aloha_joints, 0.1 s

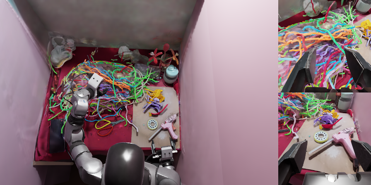R joints 51 -17 13 -42 7 -3 3, 160 -138 95, 92 18 -33, 19 -98 -1, 80. L joints -62 48 -10 0 -16 82 -44, 396 163 188, 62 -39 -68, -54 -84 -1, 50. Camera 42 -20 1108, 34 1 -94, 5 -100 1
[-1.083, 0.841, -0.172, -0.002, -0.276, 1.437, -0.759, 0.62, 0.894, -0.299, 0.227, -0.734, 0.123, -0.052, 0.054, 1.00]

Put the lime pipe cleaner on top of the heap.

[-0.716, 0.821, 0.050, -0.500, -0.374, 1.444, -0.772, 0.63, 0.894, -0.299, 0.227, -0.734, 0.123, -0.052, 0.054, 1.00]
